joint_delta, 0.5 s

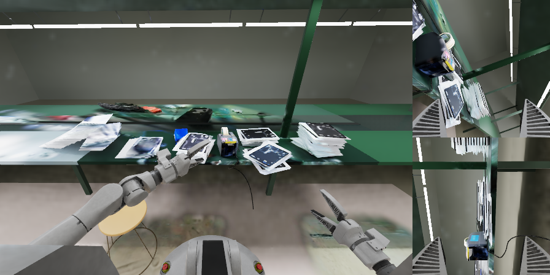R joints -94 -67 -47 -66 155 -11 63, 232 -475 42, 98 18 0, 0 0 -100, 119. L joints 79 43 22 -101 -109 20 -11, 362 36 232, 69 -72 2, -26 -23 94, 119. Base. Camera -243 25 614, 89 0 -46, 0 -100 -1

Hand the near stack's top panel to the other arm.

R500500500500500500500499 L521577540504313439480500 B500500500
